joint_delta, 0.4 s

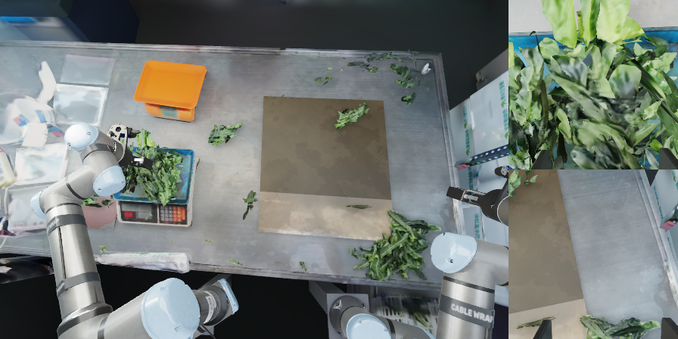R joints -104 -74 -103 -72 90 0, 420 -549 386, 36 -9 -93, -25 -97 0, 87. L joints -58 -100 -92 -77 90 37, 545 489 234, 1 0 -100, -9 -100 0, 87. Camera 298 6 1137, 25 6 -97, 1 -100 -5

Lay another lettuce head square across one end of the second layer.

R500500500500500500501 L629589478486428557501
